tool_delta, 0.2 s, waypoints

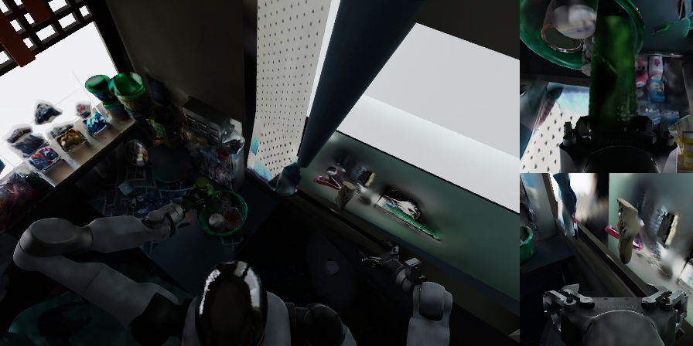R 432 1081 367, -28 58 76, 94 0 35, 102. L -208 1131 616, 49 46 74, -85 7 52, 66. Camera 1375, 2 85 53, 100 -2 0

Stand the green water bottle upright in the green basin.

L514501507500500499459
